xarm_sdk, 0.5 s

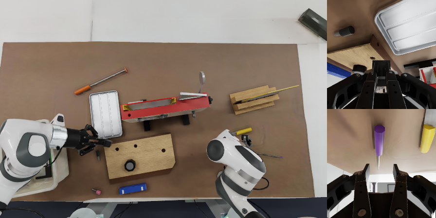R 361 -411 70, -9 -71 -69, 99 -13 0, 47. L 411 279 89, -14 -61 -78, 96 -27 4, 15. Camera 451 16 885, 13 -3 -99, -1 -100 3
right.set_servo_cartesian([361.0, -411.1, 69.9, -179.9, 46.1, 82.5])
right.set_gripper_position(457)
left.set_servo_cartesian([411.2, 278.9, 89.0, 177.4, 38.7, 72.8])
left.set_gripper_position(145)

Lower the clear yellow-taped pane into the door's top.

right.set_servo_cartesian([361.0, -411.1, 69.9, -179.8, 46.0, 82.7])
right.set_gripper_position(459)
left.set_servo_cartesian([507.4, 230.9, 79.3, 180.0, 45.8, 98.3])
left.set_gripper_position(3)
